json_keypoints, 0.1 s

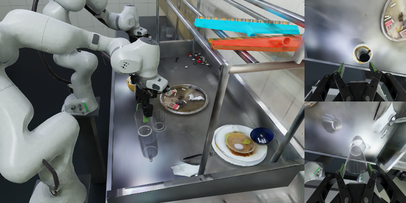R 335 -85 242, -8 -2 -100, 26 -96 0, 76. L 358 581 216, 10 -2 -100, 26 -96 4, 87. Camera 284 -774 850, 11 79 -61, 99 -13 1
{"right": {"points": [345.2, -82.1, 362.0, 322.3, -38.2, 242.6, 347.7, -131.1, 242.4]}, "left": {"points": [346.3, 583.1, 335.2, 372.2, 529.6, 218.0, 343.9, 632.9, 213.6]}}

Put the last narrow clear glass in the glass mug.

{"right": {"points": [349.3, -85.7, 357.8, 334.8, -63.4, 237.4, 349.1, -117.6, 238.7]}, "left": {"points": [346.2, 583.0, 335.3, 372.1, 529.6, 218.1, 343.8, 632.8, 213.7]}}
